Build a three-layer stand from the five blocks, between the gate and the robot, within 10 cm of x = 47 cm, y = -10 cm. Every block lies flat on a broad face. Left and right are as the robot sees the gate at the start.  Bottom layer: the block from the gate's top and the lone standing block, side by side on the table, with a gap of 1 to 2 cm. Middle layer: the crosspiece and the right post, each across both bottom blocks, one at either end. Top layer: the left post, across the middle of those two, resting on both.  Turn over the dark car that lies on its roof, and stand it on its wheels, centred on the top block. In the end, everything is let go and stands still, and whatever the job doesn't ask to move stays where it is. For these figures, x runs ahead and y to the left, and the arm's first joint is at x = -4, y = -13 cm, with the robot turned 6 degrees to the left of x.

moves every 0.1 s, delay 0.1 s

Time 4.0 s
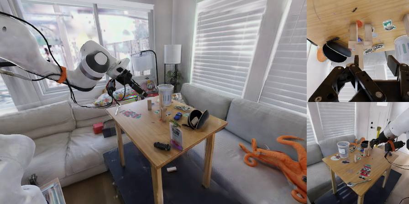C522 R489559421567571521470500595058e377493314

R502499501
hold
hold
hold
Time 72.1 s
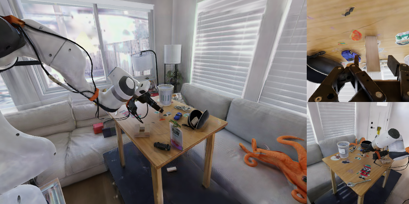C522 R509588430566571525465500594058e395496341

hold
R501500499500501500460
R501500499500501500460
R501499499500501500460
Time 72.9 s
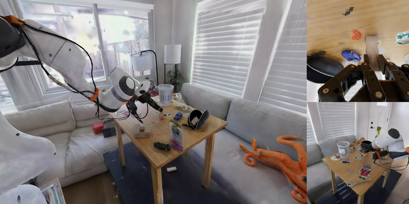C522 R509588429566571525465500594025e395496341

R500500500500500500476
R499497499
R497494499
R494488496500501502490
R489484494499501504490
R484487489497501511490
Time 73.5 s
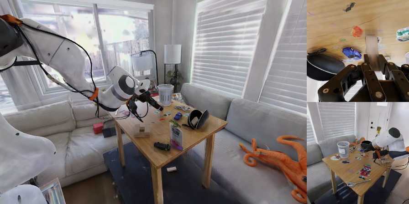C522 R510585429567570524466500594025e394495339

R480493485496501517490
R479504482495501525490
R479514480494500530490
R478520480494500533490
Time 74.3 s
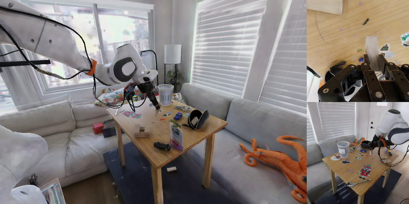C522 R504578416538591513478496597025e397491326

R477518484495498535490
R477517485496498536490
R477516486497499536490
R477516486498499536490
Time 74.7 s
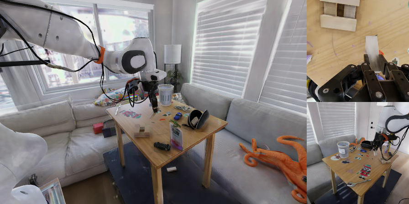C522 R500579408512599506484496599025e405491324

R478515486498499536490
R479514485498499536490
R479512485498500536490
R479511485498501536490
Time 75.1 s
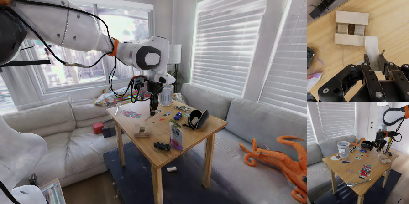C522 R496580401484599501489497599025e417493322

R480510486498501536490
R480510486498502536490
R480509486498503536490
R481509488498503534490
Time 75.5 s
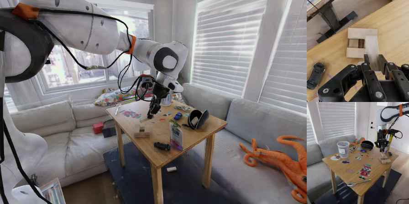C522 R492580394457590498493499600025e431498321

R482508490499503531490
R484507495499502525490
R486506499500501520490
R487504502500500515490
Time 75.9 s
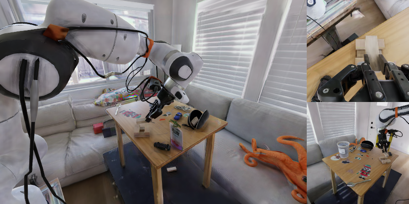C522 R490581389438578498497500600025e441503319

R488504504501499512490
R488504504501499510490
R488505504501498509490
R488509504501498508490
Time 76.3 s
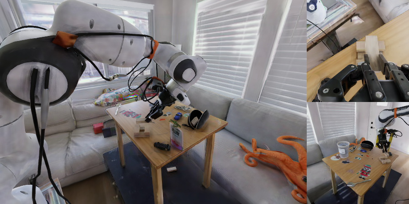C522 R489581388434575498498500600025e444505319

R491514504500499507490
R494517504500499505490
R496518503500499503490
R497517502
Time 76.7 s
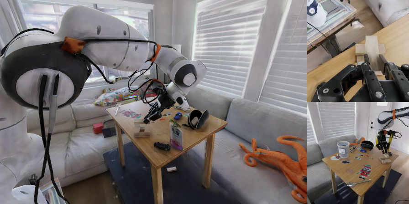C522 R487583389430571498497500600025e446506319

R498517502
R498517501
R498518501
R498519501
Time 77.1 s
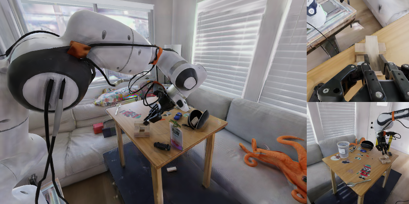C522 R487585389429570498497500600025e448508319

R498518501
R498515500
R498513500
R498511500
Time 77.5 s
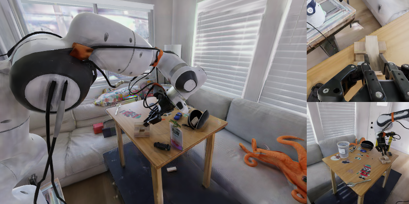C522 R487587390428570498497500600025e448508319

R498511500
R498511500
R498509499
R499506498
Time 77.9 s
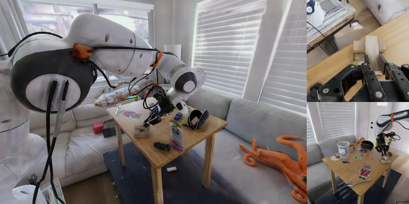C522 R487589390429570498498500600025e448508320

R500503497
R501501497
R501499497
R501499498
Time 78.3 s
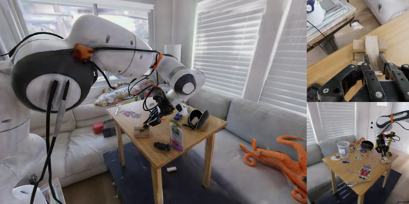C522 R486590390429570498497500600024e448508320

R500499498
R500499498
hold
hold
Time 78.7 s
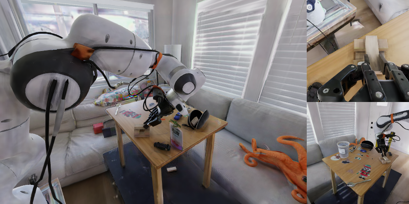C522 R487590390429570498496500600024e448508320

hold
hold
hold
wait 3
R500499501500500500518
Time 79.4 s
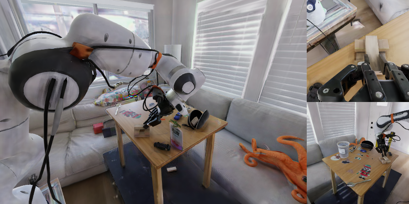C522 R487590389429571497496500600024e448508320

R500499501500500500518
R500499501500500500518
R500499501500500500510
R500496501
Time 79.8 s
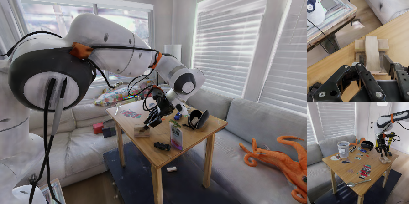C522 R487590389429571497496500600042e448508320

R500494501
R500486501
R500479500
R501473498503498498500
R501470496504497497500
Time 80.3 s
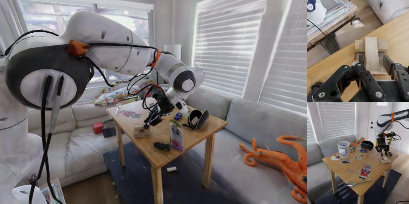C522 R487588389431572497496500600042e446506320

R502474491508493493508
R503479487510491490509
R504487483512489487512
R505494481513489484506
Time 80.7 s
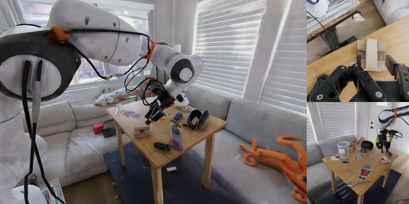C522 R489581388438578498488493599052e440502319

R503498480514488482510
R502500479514488482507
R500500480514488482511
R500500481515488482506
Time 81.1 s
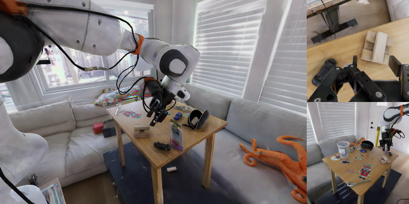C522 R493580382453588502472483595064e427496318

R500500481515488482510
R501500480515488481506
R501501480515488481513
R502502481515488481508
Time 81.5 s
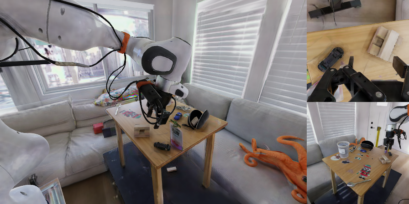C522 R496580377470595510455477586076e410492320

R502504482515488481506
R502506482515488481500
R502509484515488482500
R502511485515488482500
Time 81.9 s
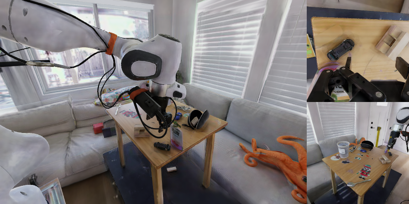C522 R499580371487597521439475575084e395491321

R502513487515488482500
R503513489515487482500
R503513489515487482500
R504513490516487482500
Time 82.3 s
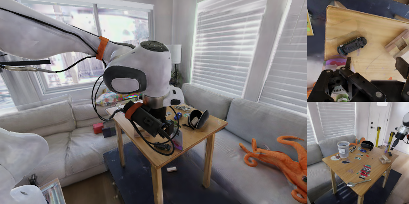C522 R501583365502594534425479562084e386491320

R504513490516487482500
R505513490515487482500
R502509495511491487500
R503508497510492489500
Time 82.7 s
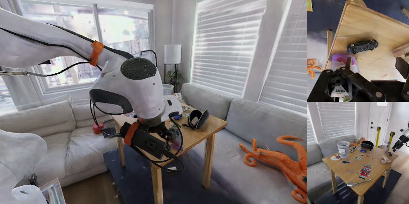C522 R503586360514586549414486548084e382492317

R503506500510493489500
R504505500510493490500
R503505501508495493500
R503505502507495494500
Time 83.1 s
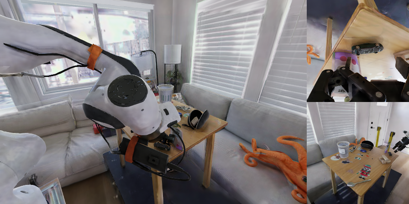C522 R504588357519580557409493540084e381492314

R504504503507495493500
R505505502508495493500
R505505502507496495500
R506506503506497496500
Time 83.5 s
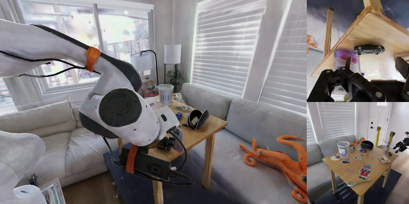C522 R504589355522575563406498535084e381491312

R506506504505497497500
R505505507504498498500
R505504507503499500500
R505503508503499501500
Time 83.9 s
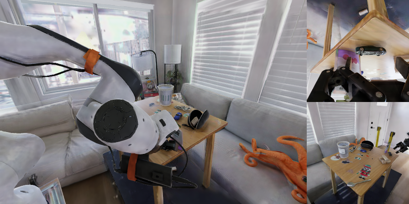C522 R505589354523572565405502532084e382491311

R505503508
R505503508503500501500
R505503508503500502500
R504503507
